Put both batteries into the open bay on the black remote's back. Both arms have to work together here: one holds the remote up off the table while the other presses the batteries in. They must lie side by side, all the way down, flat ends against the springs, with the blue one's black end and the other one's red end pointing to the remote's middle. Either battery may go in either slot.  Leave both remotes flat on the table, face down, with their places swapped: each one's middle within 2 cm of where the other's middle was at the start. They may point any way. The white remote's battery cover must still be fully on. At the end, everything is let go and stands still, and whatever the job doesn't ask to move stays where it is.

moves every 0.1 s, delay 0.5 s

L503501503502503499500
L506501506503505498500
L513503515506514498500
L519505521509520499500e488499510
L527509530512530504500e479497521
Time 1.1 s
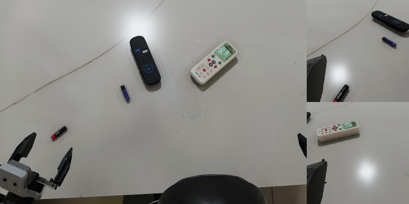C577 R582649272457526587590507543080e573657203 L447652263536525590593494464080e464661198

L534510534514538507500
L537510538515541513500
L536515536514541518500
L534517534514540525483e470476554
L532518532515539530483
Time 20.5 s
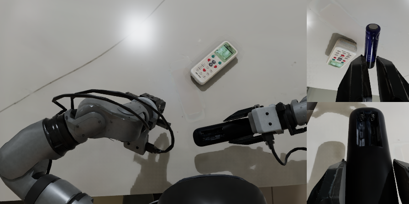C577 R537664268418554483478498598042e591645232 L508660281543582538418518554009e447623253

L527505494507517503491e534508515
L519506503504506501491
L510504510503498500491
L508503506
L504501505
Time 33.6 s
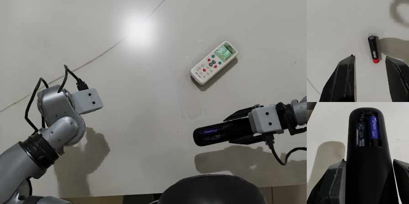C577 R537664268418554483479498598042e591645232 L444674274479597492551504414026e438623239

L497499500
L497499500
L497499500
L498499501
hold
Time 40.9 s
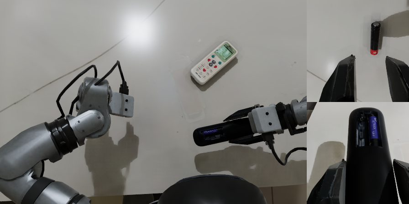C577 R537664268418555483479498598042e591645232 L460675283473596502498501400026e443622249

hold
hold
L498502500
L497504500
L493510498499499500500
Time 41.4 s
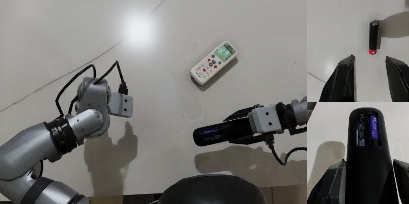C577 R537664268418555483479498598042e591645232 L460675282473596500498500400026e443622249

L491514497
L491516497e499499498
L493515499499499500500e500498500
L495515497
L497515497
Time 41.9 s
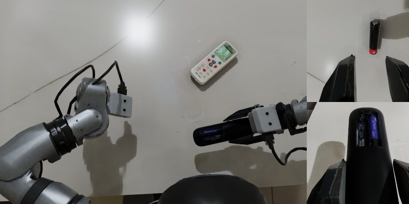C577 R537664268418555483479498598042e591645232 L459676282473596500498500400026e443622249

L500511498
L501507499
L501504499
L501503499
L501502498
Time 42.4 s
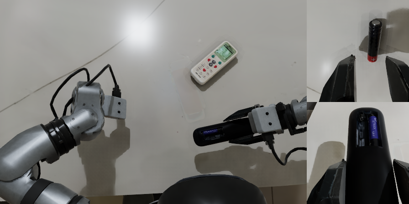C577 R537664268418555483479498598042e591645232 L455682281473596499500499400026e443622248

L501502498
L501502499500501500473
L501501499500500500473
L501500499500500500486
L501500499500500500491
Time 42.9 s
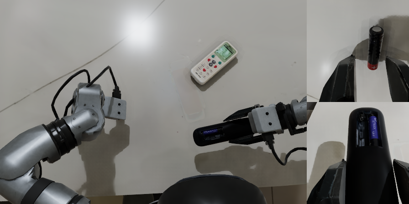C577 R537664268418555483479498598042e591645232 L455684281473596499501499400026e443623248

L500500500500501500491
L500500500500500500491
hold
hold
hold
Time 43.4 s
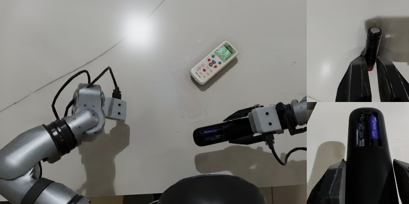C577 R537664268418555483479498598042e591645232 L455684281473596499500499400010e443623248

hold
L500497500
L500495500
L503488502501503500491
L505481504503505499491
L518478509509518498491
L530478512513529496491
L544478515518539494491
L549477515520543494491
L554476512521546494491
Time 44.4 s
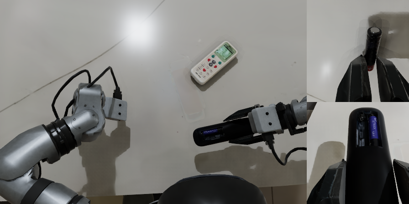C577 R537664268418554483479498598042e591645232 L456682281473596499499499400010e443622248

L557476509521548494491
L559476503520549495491
L560476498520550496491
L559476491520550497491
L557477486519550499491
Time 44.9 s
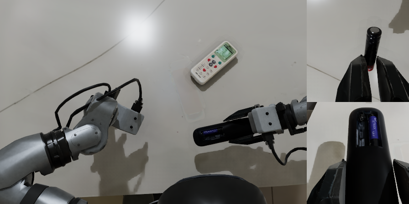C577 R537664268418554483479498598042e591645232 L470674286486595529454519413009e441619245

L554478481519550500491
L552480477518550502491e506503510
L548484472517550504491e509505514
L545484472518549505491
L538486473518548508491
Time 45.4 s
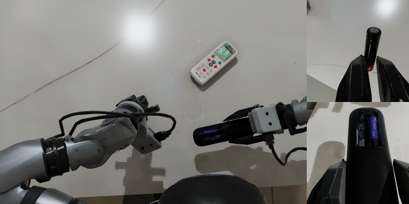C577 R537664268418554483479498598042e591645232 L498663286527580553411542482009e441617246

L534490471517547511491
L529496474515542512491
L525499477514537512491e531495525
L521502484512529511491e532498522
L520503489511524510491
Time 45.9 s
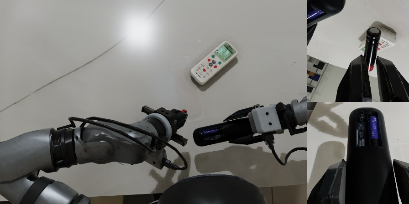C577 R537664268418554483479498598042e591645232 L520655275559570539425531558009e446616252

L517504497507513506491
L514506503503505503491
L509506505
L506504504
L503502502
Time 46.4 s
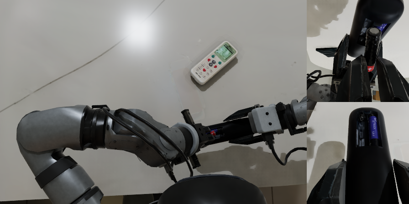C577 R537664268418554483479498598042e591645232 L532655265562576518466505594009e458614262

L502500502
L501499501
hold
hold
hold
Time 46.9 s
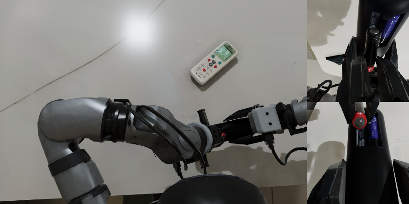C577 R537664268418554483479498598042e591645232 L536657265561577517471502596009e464614266

L502501501
L502503501500501500491
L502505501501502500491
L502505501
L502506501501503500491
L501504501
L500504501
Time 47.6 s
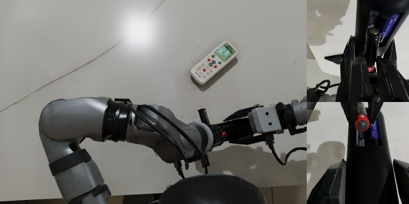C577 R537664268418554483479498598042e591645232 L536657266561577517471502596009e464614266

L499505500
L499505500
L499504499
L498504499
L497505499
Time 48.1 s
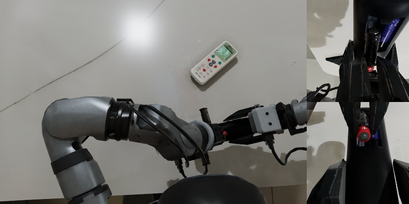C577 R537664268418554483479498598042e591645232 L537659266562577517473501596009e465616266

L496505499
L496504499
L500500500500500500491
hold
hold
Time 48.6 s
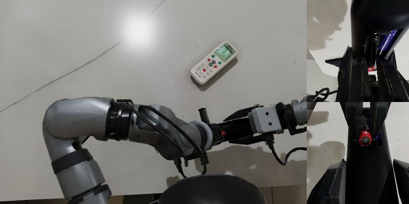C577 R537664268418554483479498598042e591645232 L537661266562577516473501596009e465617266

hold
hold
L499500499500500500514
L499500499500500500511
L499500499500501500508
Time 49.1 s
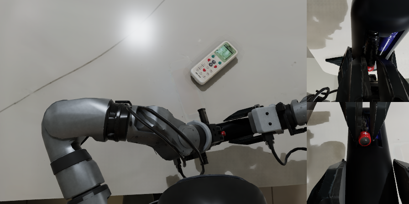C577 R537664268418555483479498598042e591645232 L537661266563576517473502596009e464618266

hold
hold
hold
L501498502
L502497501
L506496501501500500500
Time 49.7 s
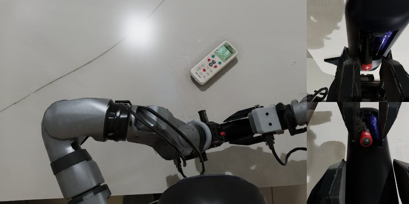C577 R537664268418555483478498598042e591645232 L537661266563576516473502596019e464618266

L509494501501502500500
L512495501501503501500
L512496502502504502500
L510497501501504502500
L506499501501502502500
L503500501
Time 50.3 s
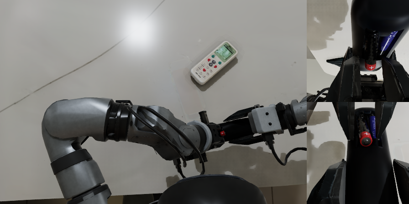C577 R537664268418555483478498598042e591645232 L538661266563576516475501597019e465617267

hold
hold
hold
hold
hold
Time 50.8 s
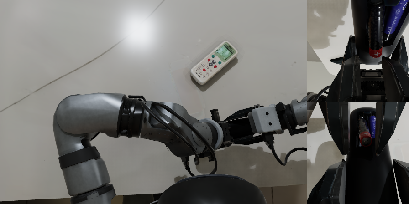C577 R537664268418555483478498598042e591645232 L542659266562577514479499598019e470615268

hold
L500500500500500500480
L500500500500500500480
L500500500500500500492
hold
hold
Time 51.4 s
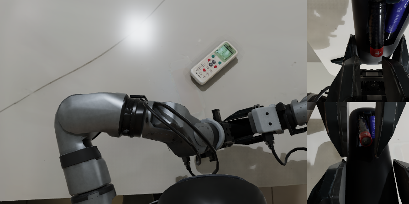C577 R537664268418555483478498598042e591645232 L542659266562577514479499598019e470615268

hold
L499500501
L498500502
L497501503
L495501504
L496501503
L495501501
L495502499
L495501500
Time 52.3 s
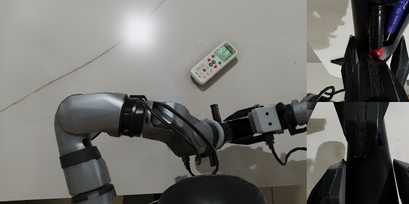C577 R537664268418555483478498598042e591645232 L541660267561578514479499598000e470615268

L495502499
L494503498
L494504498
L494504498
L493505498
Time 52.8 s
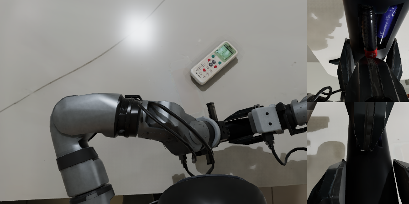C577 R537664268418555483478498598042e591645232 L540660267562577515478499598000e468615268

L494504498
L494505499
L495505499
L495506499
L495507499
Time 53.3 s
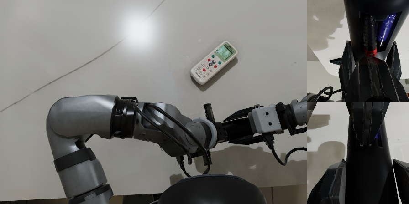C577 R537664268418555483478498598042e591645232 L538660267562577515478499598000e466616267

L496508499
L495509499
L496507499
L496506499
L496506499
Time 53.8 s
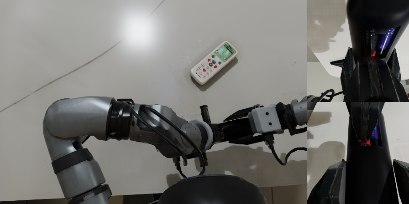C577 R537664268418555483479498598042e591645232 L537661266562577515478499598000e465617267

L496506499
L496506499
L496506499
L496506499
L496506499
